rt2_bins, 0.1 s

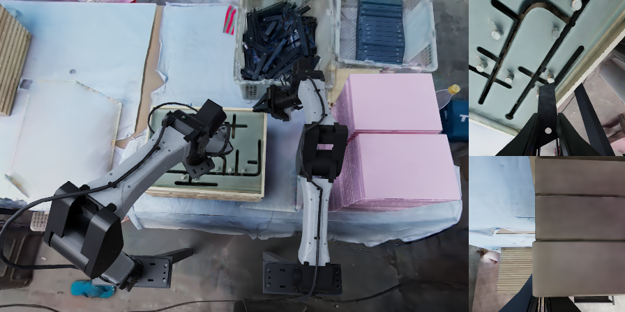R 521 -102 162, 0 77 -64, -100 -1 -1, 6. L 290 70 273, -1 8 -100, -84 -54 -3, 17. Camera 103 -48 1006, 28 2 -96, 4 -100 -1

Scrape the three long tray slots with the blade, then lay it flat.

0 128 128 128 128 128 128 255 129 136 127 127 125 141 255
